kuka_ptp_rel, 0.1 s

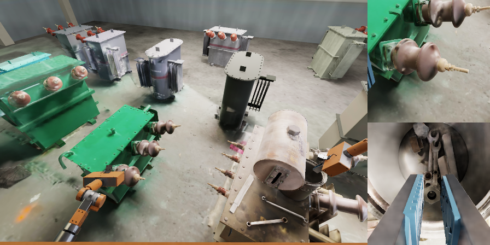R joints 136 -44 -95 -41 46 92 -76, 496 -683 239, 14 16 -98, 73 -69 -1, 12. L joints -80 -87 103 -100 14 45 -20, 522 387 163, 73 0 -69, 1 -100 0, 88. Torso joints 490. Base. Camera 59 1 969, 73 0 -68, 0 -100 0

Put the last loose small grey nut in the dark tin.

R: PTP_REL {A1 -0.44, A2 -0.26, A3 0.00, A4 0.19, A5 -0.06, A6 -0.80, A7 -0.08}
R: GRIP(0.0)
